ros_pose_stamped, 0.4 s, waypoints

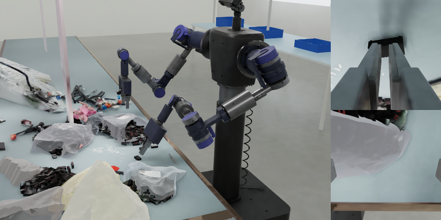R 421 -467 123, 1 0 -100, 1 -100 0, 90. L 466 36 35, 54 0 -84, -1 100 0, 6. Camera 941 1674 883, -32 -88 -34, -94 34 0
right_pose: {position: {x: 0.4215, y: -0.4674, z: 0.1230}, orientation: {x: -1.000, y: -0.004, z: -0.007, w: 0.001}}
right_gripper: {position: 0.0897}
left_pose: {position: {x: 0.4663, y: 0.0360, z: 0.0354}, orientation: {x: -0.004, y: 0.959, z: 0.001, w: 0.283}}
left_gripper: {position: 0.0064}

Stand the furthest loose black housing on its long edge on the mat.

right_pose: {position: {x: 0.4215, y: -0.4674, z: 0.1230}, orientation: {x: -1.000, y: -0.004, z: -0.008, w: 0.001}}
left_gripper: {position: 0.0014}
